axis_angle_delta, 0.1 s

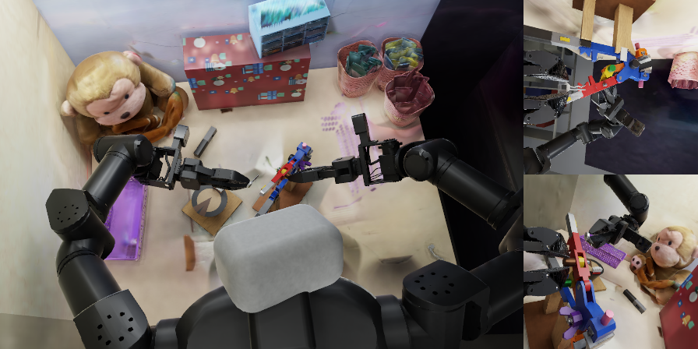R 392 -88 203, 10 91 -41, 45 -41 -79, 13. L 387 38 215, -25 -97 -6, 4 -7 100, 17. Camera 6 15 1266, 35 -2 -93, -10 -99 -2

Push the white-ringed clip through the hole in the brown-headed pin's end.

right rotation: 0.84 -0.11 0.54 0.1; gripper: 0.0
left position: -0.1 -2.1 -0.6; rotation: -0.79 0.32 0.52 1.5; gripper: 0.0
